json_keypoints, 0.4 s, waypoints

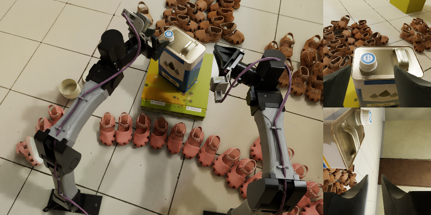R 529 -155 368, 48 87 -13, 13 7 99, 19. L 562 39 371, 78 -63 1, -63 -78 4, 66. Camera 58 -35 965, 38 5 -92, 13 -99 0
{"right": {"points": [471.4, -259.3, 382.9, 526.7, -156.6, 348.4, 531.7, -153.8, 387.3]}, "left": {"points": [468.5, 113.8, 370.5, 535.0, 5.0, 373.2, 589.0, 72.3, 369.5]}}

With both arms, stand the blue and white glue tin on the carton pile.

{"right": {"points": [471.4, -259.7, 377.0, 525.3, -156.6, 341.6, 530.9, -153.7, 381.4]}, "left": {"points": [469.5, 112.8, 368.5, 536.1, 4.1, 370.7, 590.1, 71.4, 366.6]}}
